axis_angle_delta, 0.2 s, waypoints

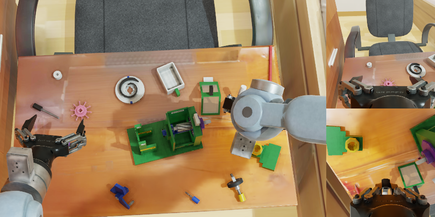R 438 -201 52, 37 -6 -93, 32 94 7, 19. L 408 210 131, 79 -13 -60, -15 -99 2, 104. Camera 102 -2 1099, 31 -2 -95, -5 -100 0

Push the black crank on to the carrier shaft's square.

right position: -0.2 0.6 0.2; rotation: 0.55 0.51 -0.66 9.9; gripper: 0.6
